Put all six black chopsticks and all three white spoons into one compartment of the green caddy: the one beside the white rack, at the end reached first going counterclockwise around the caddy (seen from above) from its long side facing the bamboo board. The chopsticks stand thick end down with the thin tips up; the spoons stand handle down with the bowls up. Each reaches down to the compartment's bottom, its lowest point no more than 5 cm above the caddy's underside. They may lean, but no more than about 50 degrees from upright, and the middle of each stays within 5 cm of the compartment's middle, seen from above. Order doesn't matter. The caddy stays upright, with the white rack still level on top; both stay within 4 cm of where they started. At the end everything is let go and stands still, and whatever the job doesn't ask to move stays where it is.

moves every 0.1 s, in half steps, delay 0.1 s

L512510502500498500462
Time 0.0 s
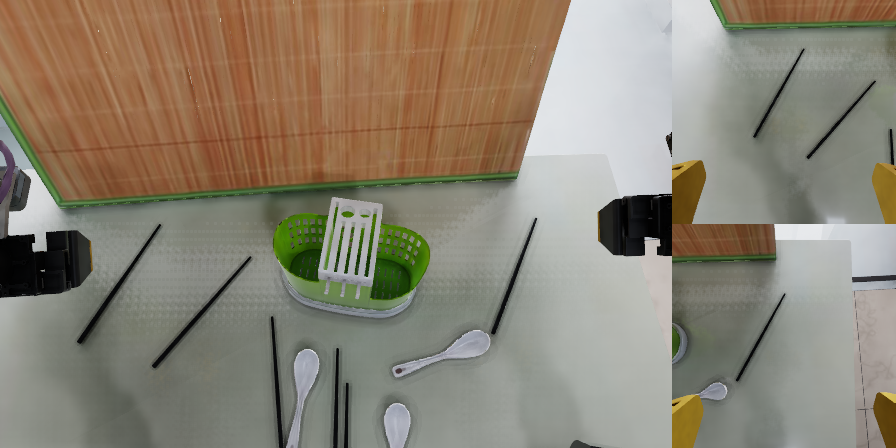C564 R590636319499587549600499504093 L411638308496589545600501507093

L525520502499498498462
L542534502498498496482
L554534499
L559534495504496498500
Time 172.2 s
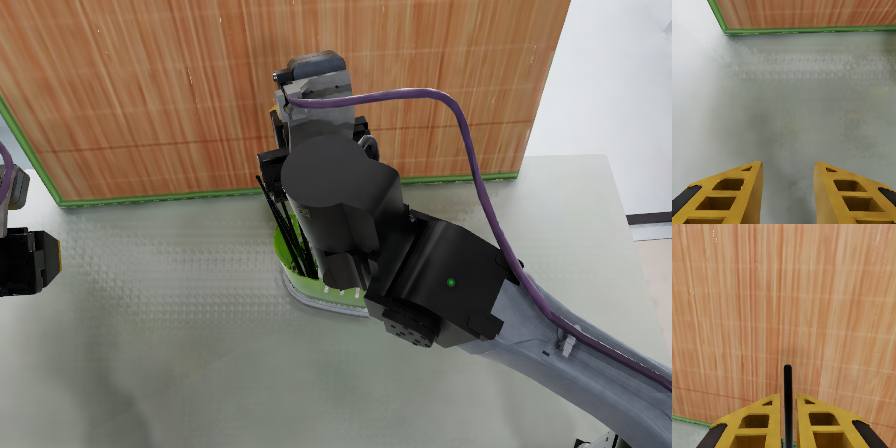C564 R487599333471514594596502529004 L411637308496588547600501506025

R506468493508508509498
R508468492508508509498
R508468492509506511498
R513464495509508511498
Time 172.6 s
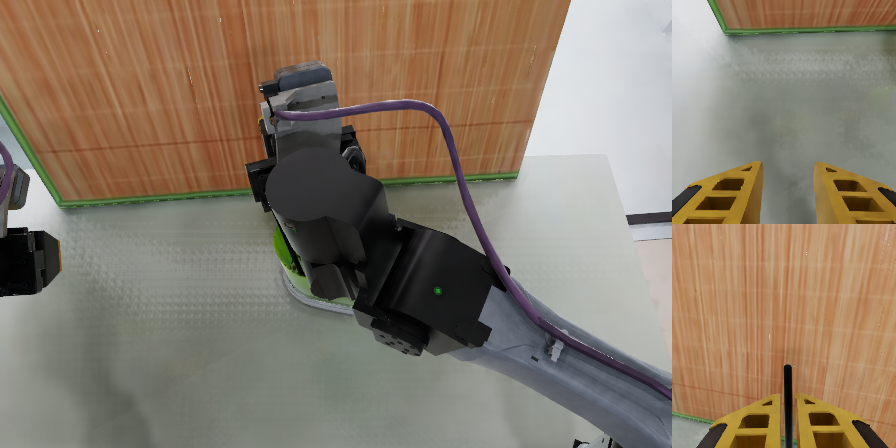C564 R485600332470514594595501530004 L411637308496588547600501506025

R517464499509508511498
R520460502509508511498
R522462501508508509498
R522462501508508509498
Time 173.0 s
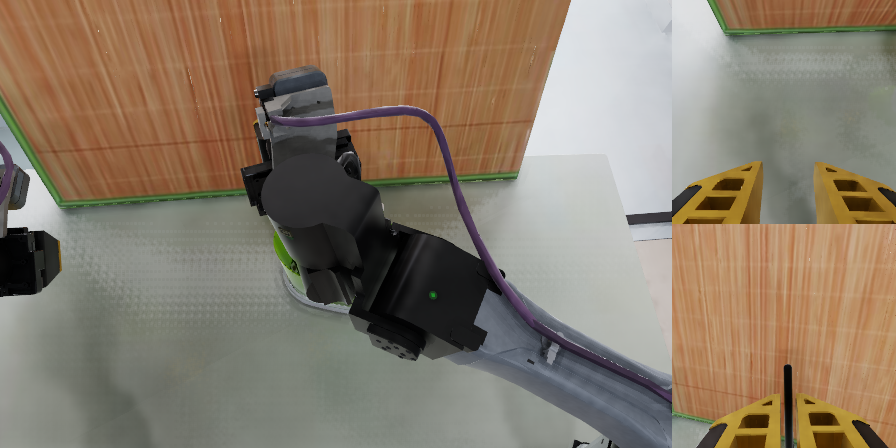C564 R484600331469514594595502531004 L411637308496588547600501506025

R522464501508508509498
R520466500508508508498
R517472499505506507498
R514478498503504503498
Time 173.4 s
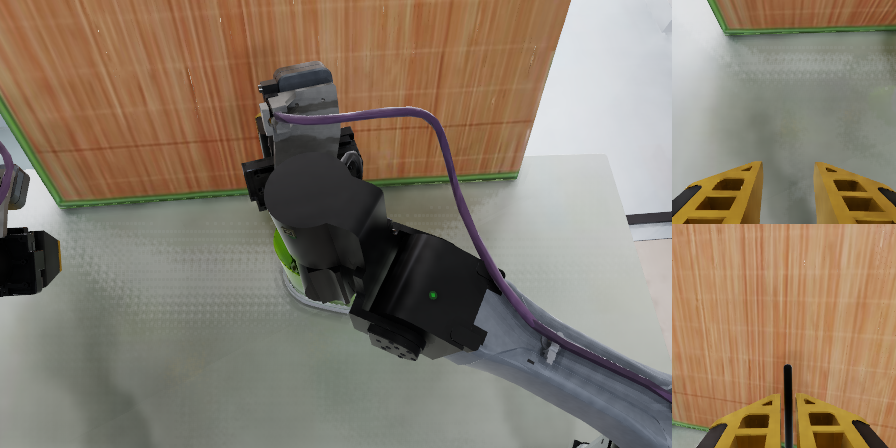C564 R485598332471511595596504528004 L411637308496588547600501506025

R512480497
R509480496
R509482496
R507482497
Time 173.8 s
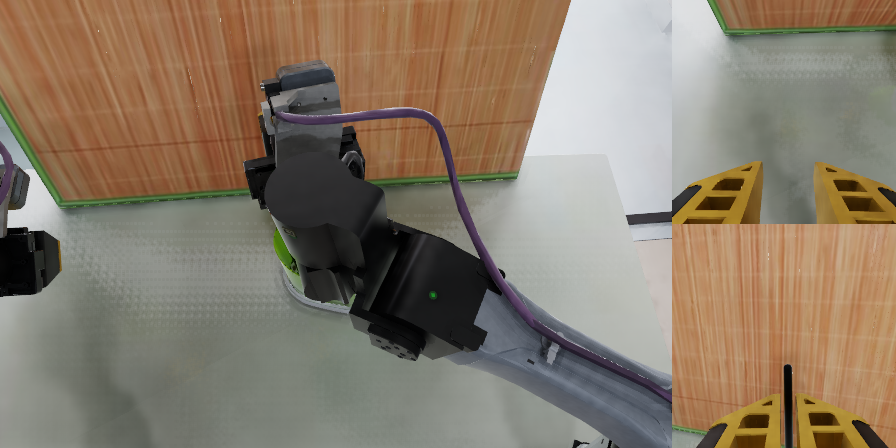C564 R485598332473510596596503527004 L411637308496588547600501506025

R507484497
R507486497
R506492498
hold
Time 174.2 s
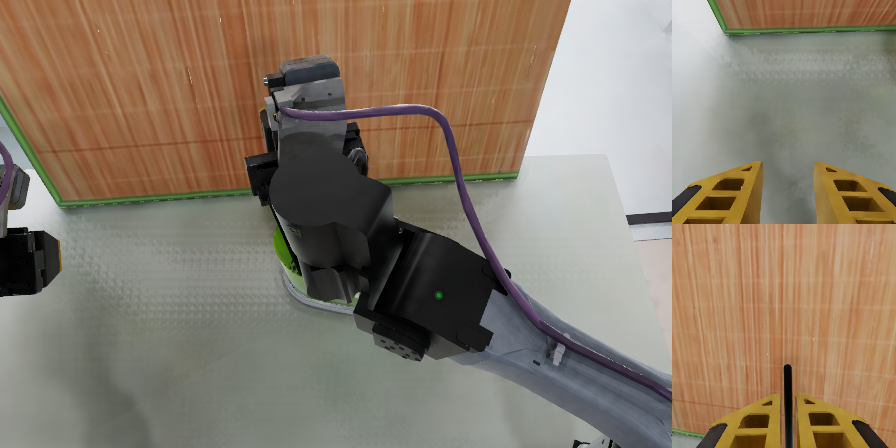C564 R486595331473509596596505527004 L411637308496588547600501506025

hold
R498506501
R498506501
R498506501
R498506501
R498506501
R498506501
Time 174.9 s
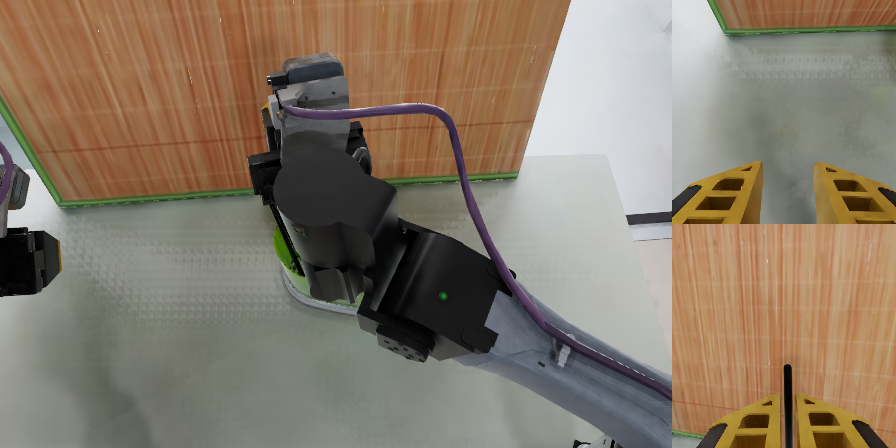C564 R486595331473509596596505527004 L411637308496588547600501506025

R498504501
R498504501
R498514501502498504498
R496526502504500509498
R494546502504498509498
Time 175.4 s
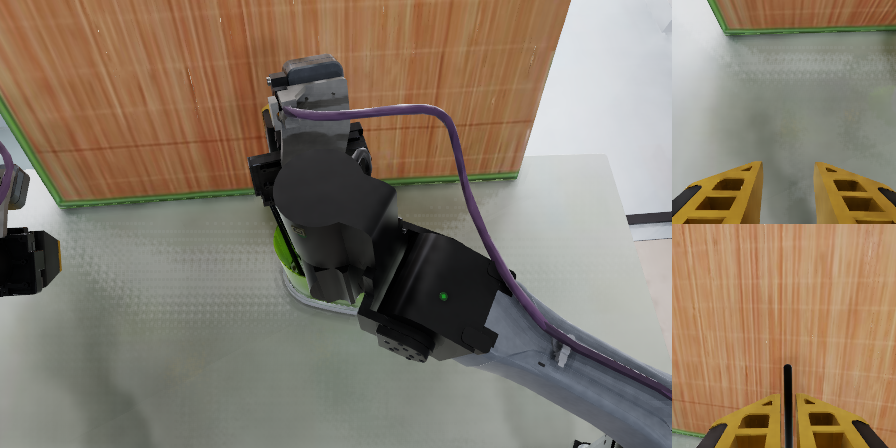C564 R487596331473509596596504527004 L411637308496588547600501506025

R492554501505498513498
R493560503505498513498
R492560501505498513498
R494558502505498513498
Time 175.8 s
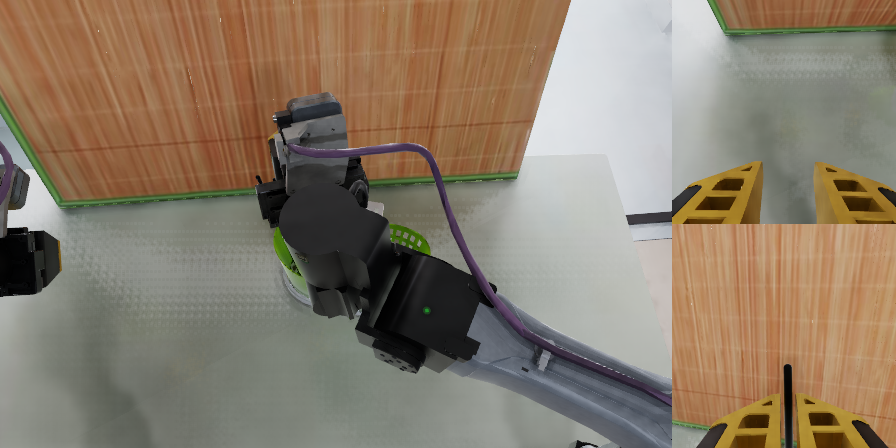C564 R486608331473510596596503527004 L411637308496588547600501506025

R494558501506498515498
R496560500506498515498
R496560500506498515498
R496560502505498513498
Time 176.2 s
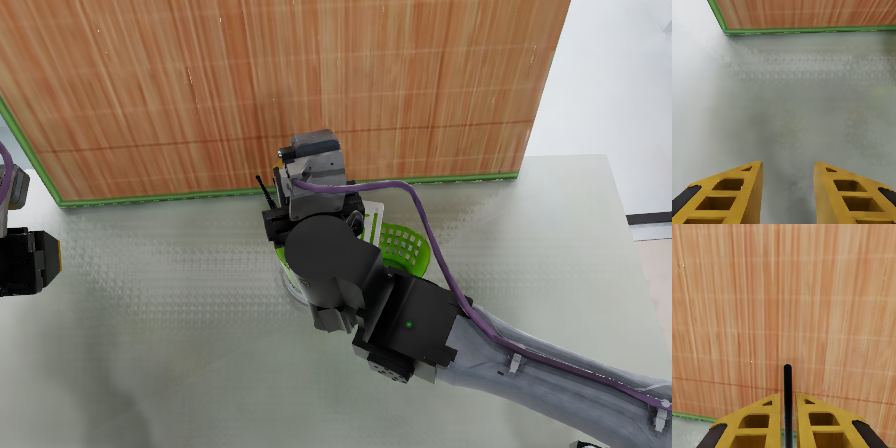C564 R486621331473510596596504527004 L411637308496588547600501506025

R498558501505498513498
R497562499505498511498
R496570500504498509498
R494572501503498507498
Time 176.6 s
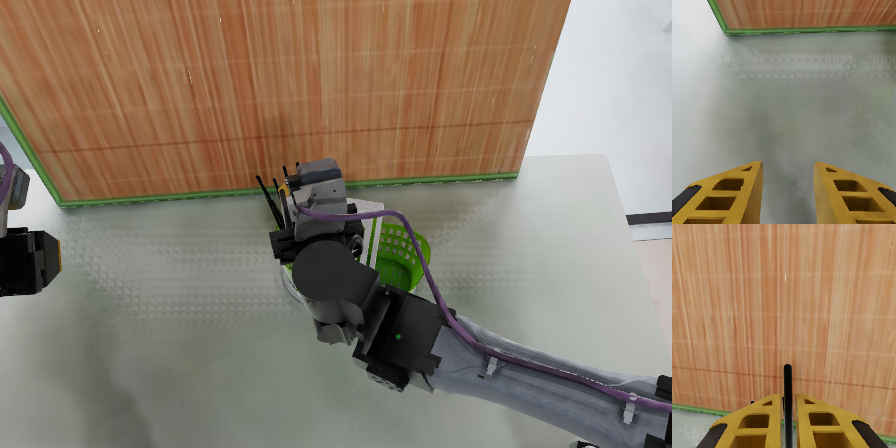C564 R486632331473509596596504527004 L411637308496588547600501506025

R493570503502498506498
R490562502
R489564505500498500498
R488566503
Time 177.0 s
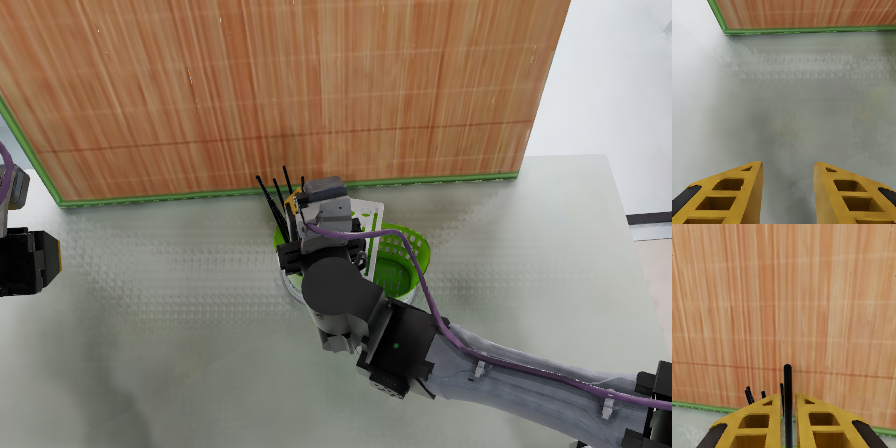C564 R487638331473507596596506527004 L411637308496588547600501506025

R489566505
R488566503
R491564504
R490560502498498494498
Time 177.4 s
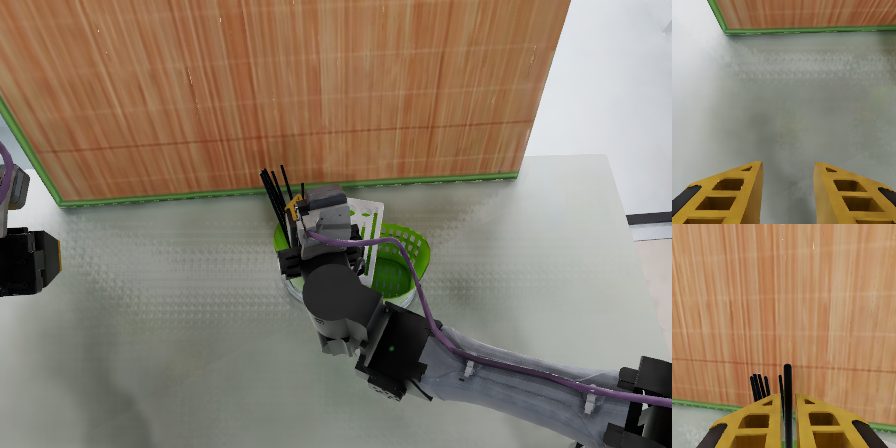C564 R487642331473507596596507527004 L411637308496588547600501506025

R491564504497498493498
R490566502497498493498
R493568503494500492498
R492562501494498492498
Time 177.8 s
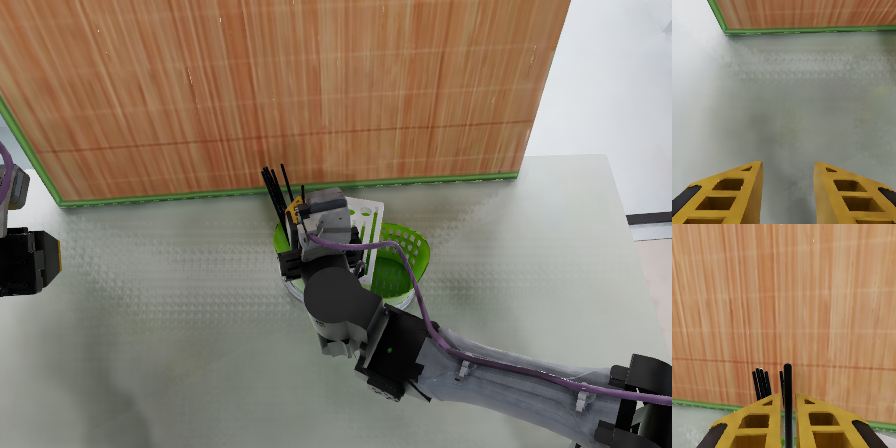C564 R487644331472506596596508527004 L411637308496588547600501506025

R494554502497500493498
R494550502497500493498
R494550502497500493498
R494550502497500493498
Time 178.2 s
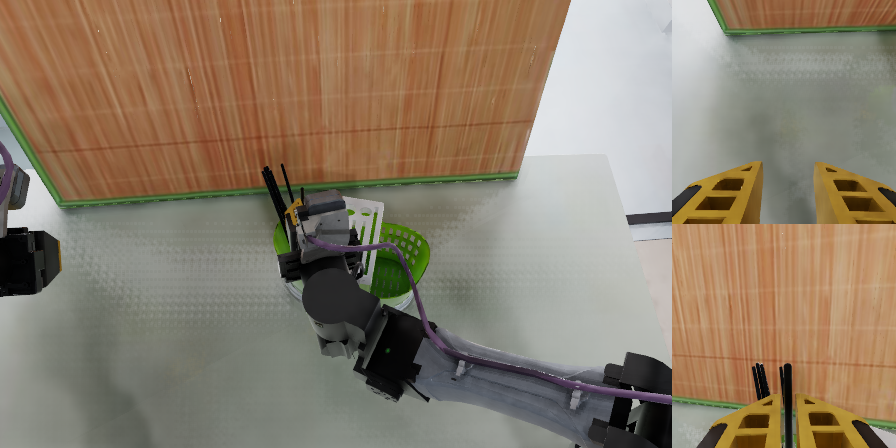C564 R487645331473507596596507527004 L411637308496588547600501506025

R494548502498500494498
R496540502498500494498
R498522501
hold
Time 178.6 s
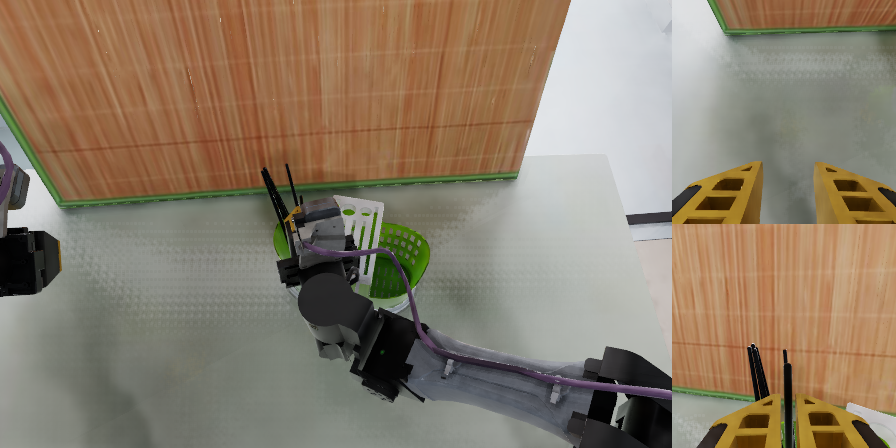C564 R486651331473509596596504527004 L411637308496588547600501506025

hold
hold
hold
hold
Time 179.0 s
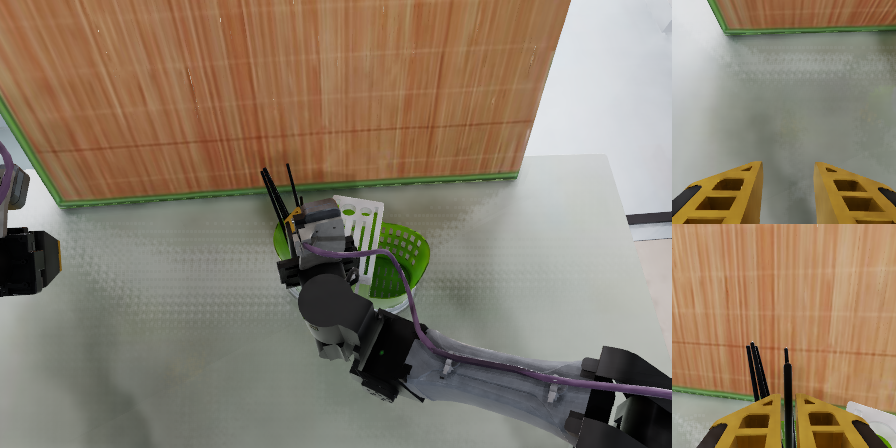C564 R486651331473509596596505527004 L411637308496588547600501506025

hold
hold
hold
R500500500498500501532
R500500500498500501532
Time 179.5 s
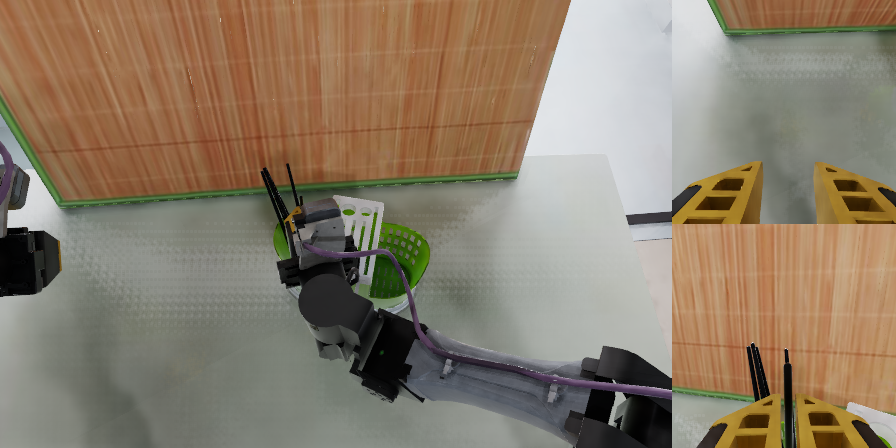C564 R486651331473509596596505527009 L411637308496588547600501506025

R500500500500500500520
hold
hold
hold
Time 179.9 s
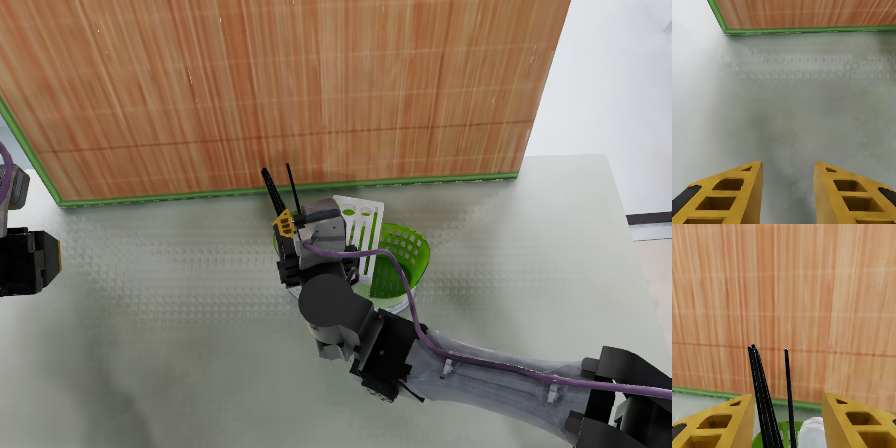C564 R486651331473509596596505527034 L411637308496588547600501506025

R506498489497500499500
R512494477497502497500
R522498456492504492500
R531498435486506488500
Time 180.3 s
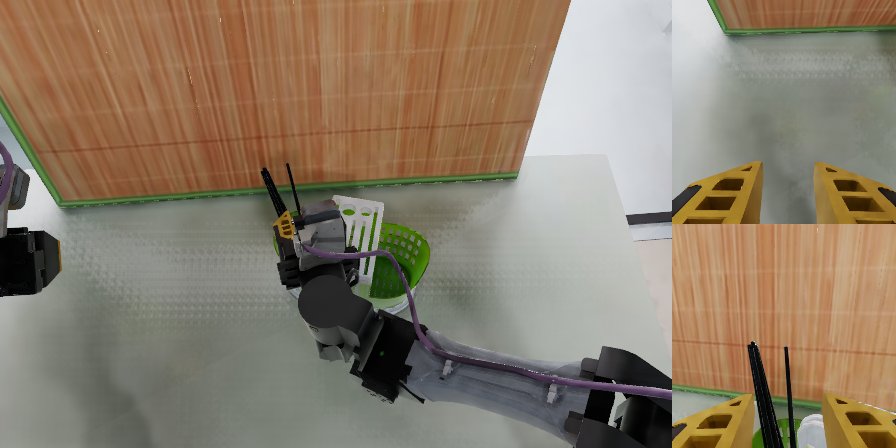C564 R486652330473510596596503527034 L411637308496588547600501506025

R531474426485506491500
R530456427483506496500
R531452435481506497500
R531448439482506499500
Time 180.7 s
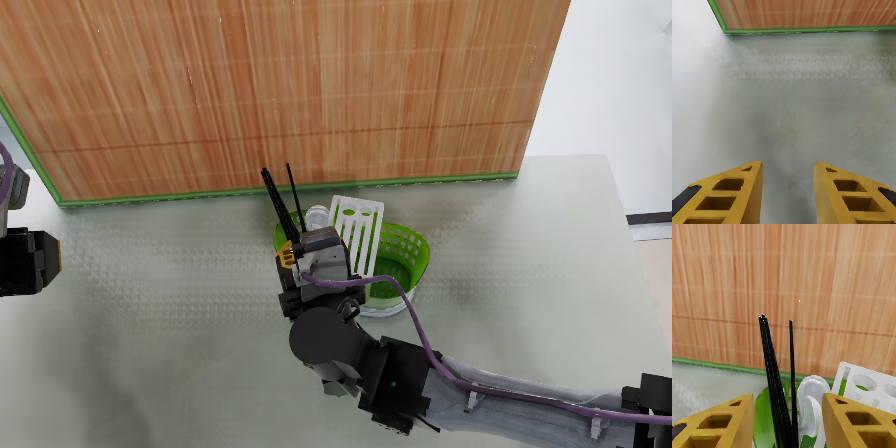C564 R487651319472518594596501528034 L411637308496588547600501506025

R535446444480506500500
R538450447480506498500
R537458458484506498500
R536468467488506497500
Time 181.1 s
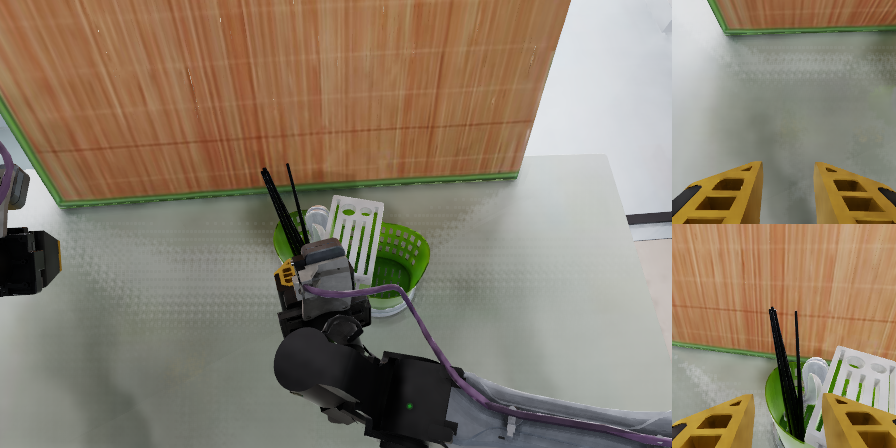C564 R488645311471527592596504529034 L411637308496588547600501506025

R535474474490506498500
R532470478493506499500
R528462479494506502500
R527456477497504503500
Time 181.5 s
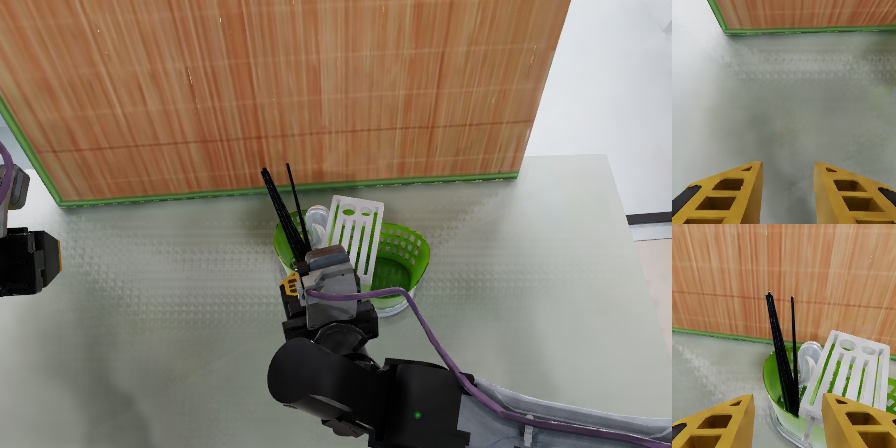C564 R490646307473534590596503528034 L411637308496588547600501506025

R525458483497504503500
R525460487500504504500
R523462492502504504500
R521464493502504504500
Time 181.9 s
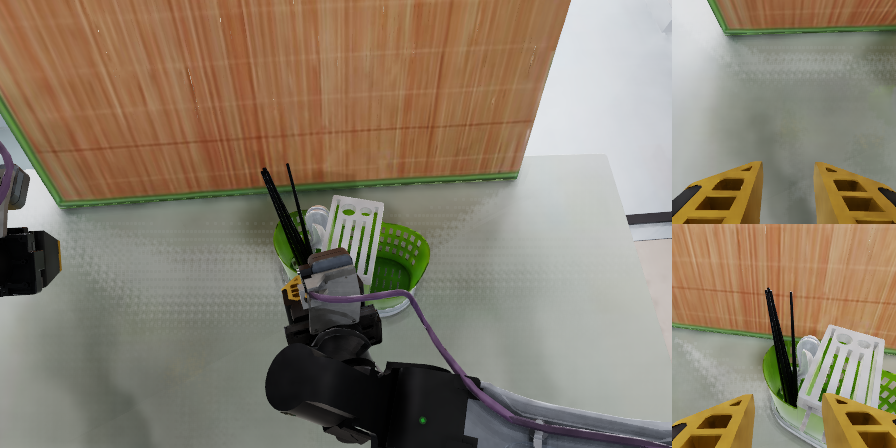C564 R491645306473536589596503528034 L411637308496588547600501506025

R519462494502504506500
R517462495502504506500
R516464496503504507500
R512476497503504503500
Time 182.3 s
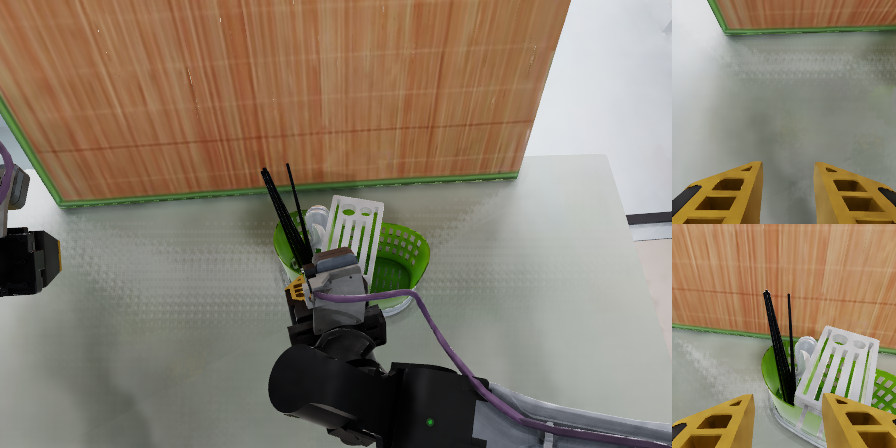C564 R492642305473536589596504527034 L411637308496588547600501506025

R506492499
hold
R498506501
R498506501
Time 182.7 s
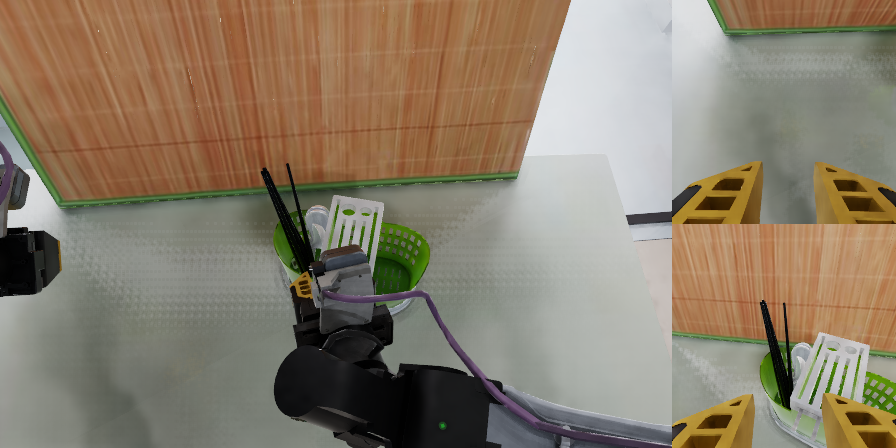C564 R494640305474535590596505526034 L411637308496588547600501506025

R496504502
R496504502
R496504502
R496504500
R496504500
R496504500
R496504502
R496504502
R498504501
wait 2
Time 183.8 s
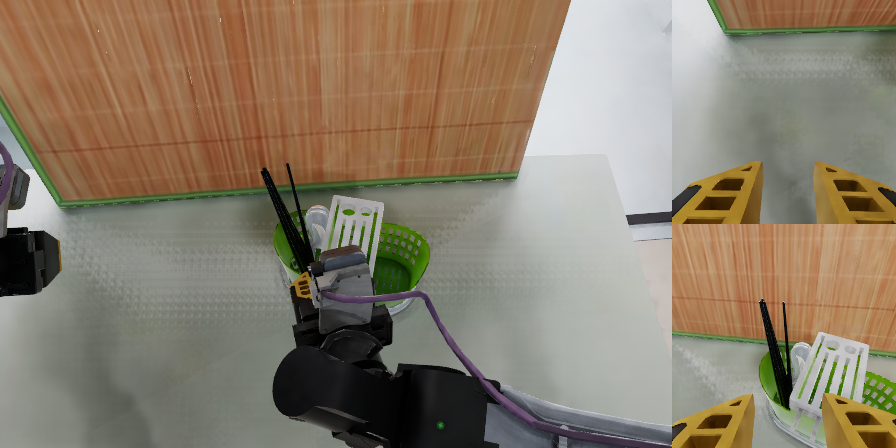C564 R494640305474535590597504526034 L411637308496588547600501506025

hold
hold
hold
hold
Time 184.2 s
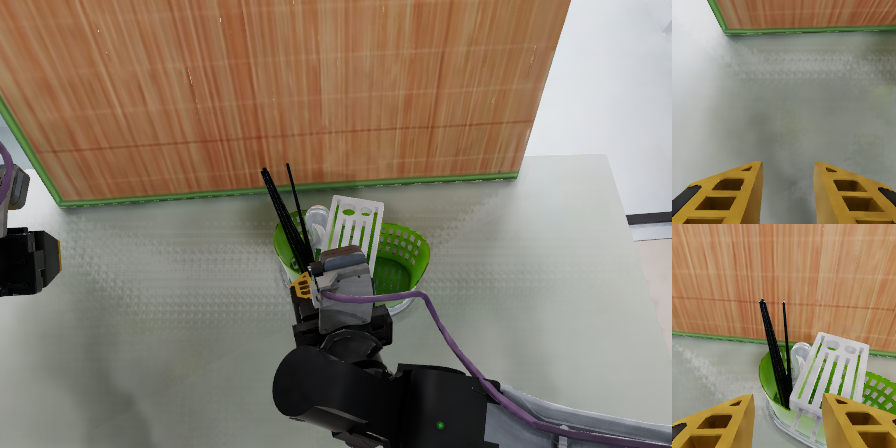C564 R494640305474535590597504526034 L411637308496588547600501506025

hold
hold
hold
hold
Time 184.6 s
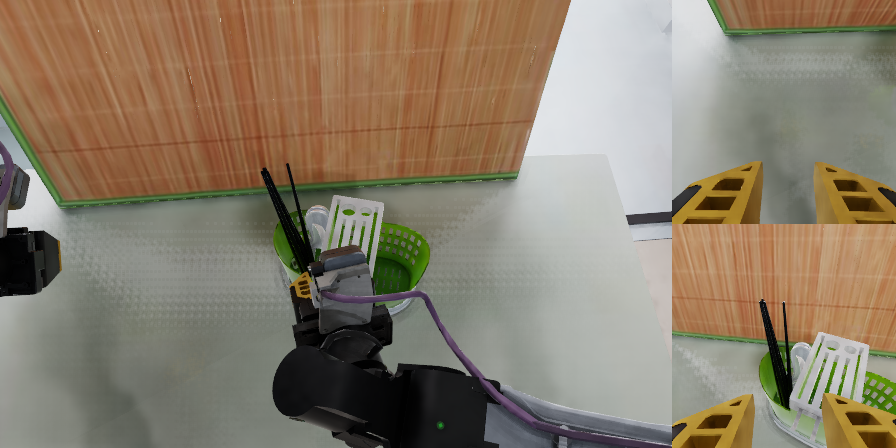C564 R494640305474535590597504526034 L411637308496588547600501506025

hold
hold
hold
hold
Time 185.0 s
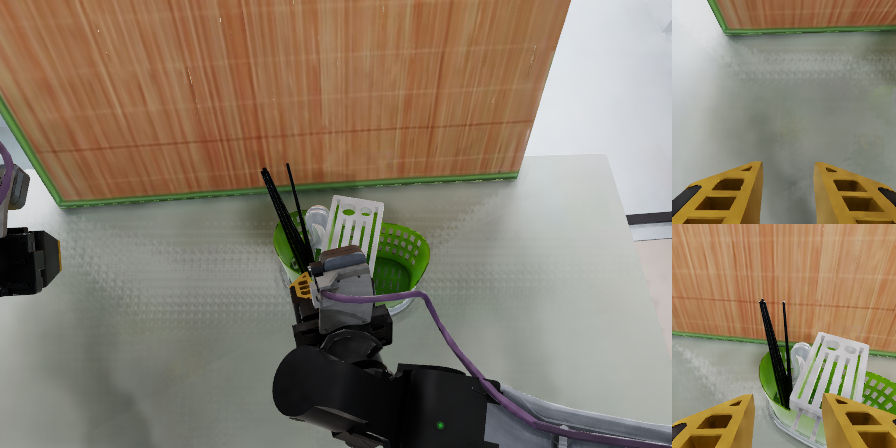C564 R494640305474535590597504526034 L411637308496588547600501506025

done
